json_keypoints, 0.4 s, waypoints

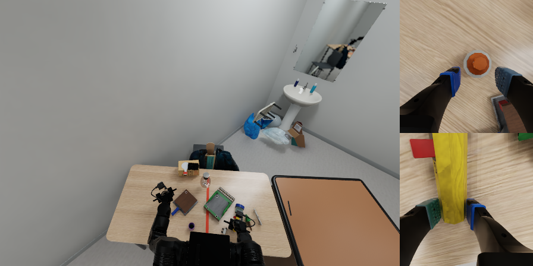R 198 -202 18, 10 -4 -99, -35 -94 0, 30. L 376 295 86, 42 27 -87, 54 -84 0, 44. Camera -75 47 1195, 70 1 -72, 4 -100 2
{"right": {"points": [186.0, -197.9, 137.4, 206.6, -179.1, 18.1, 189.3, -225.8, 18.1]}, "left": {"points": [326.0, 263.0, 189.9, 393.7, 268.4, 85.9, 359.1, 322.4, 86.0]}}

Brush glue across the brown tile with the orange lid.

{"right": {"points": [186.1, -197.8, 137.4, 201.6, -192.8, 18.1, 194.6, -211.5, 18.1]}, "left": {"points": [333.6, 264.5, 178.7, 402.2, 268.3, 75.1, 366.6, 323.1, 74.2]}}
